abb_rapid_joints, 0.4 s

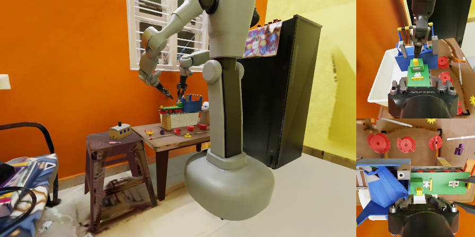R joints -10 86 -73 83 -49 -2 -73, 384 96 279, 26 2 -97, 1 100 2, 28. L joints 63 -40 -1 -78 -6 -18 58, 377 193 281, 10 -76 -64, -99 1 -16, 59. Camera -814 885 450, 81 -53 -25, -54 -84 1
T_ROB_R: MoveAbsJ [-10.3,86.0,-73.0,83.4,-48.9,-1.8,-72.7], vmax, fine, tool0;
T_ROB_R: g_MoveTo 27.5;
T_ROB_L: MoveAbsJ [63.3,-40.1,-0.9,-77.5,-6.3,-17.9,58.1], vmax, fine, tool0;
T_ROB_L: g_MoveTo 59.4;

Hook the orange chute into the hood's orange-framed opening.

T_ROB_R: MoveAbsJ [-9.7,85.6,-72.6,84.7,-48.6,-2.0,-73.2], vmax, fine, tool0;
T_ROB_R: g_MoveTo 28.2;
T_ROB_L: g_MoveTo 59.8;
